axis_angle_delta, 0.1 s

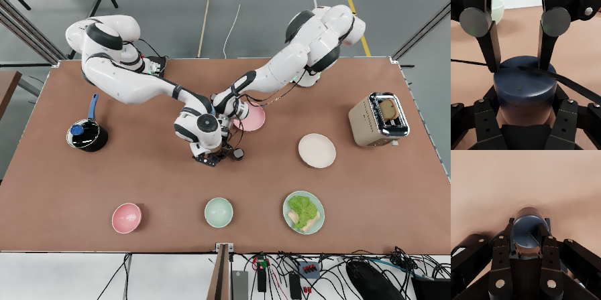R 550 -45 72, 2 -1 -100, -33 -95 0, 38. L 545 -50 22, 88 -31 -37, -33 -94 0, 60. Camera 822 24 940, -33 -1 -94, 0 100 -1

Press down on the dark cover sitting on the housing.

right position: -0.8 -0.4 0.8; rotation: -0.08 1.00 0.02 1.1; gripper: 2.8
left rotation: -0.18 0.06 0.98 0.1; gripper: 4.5
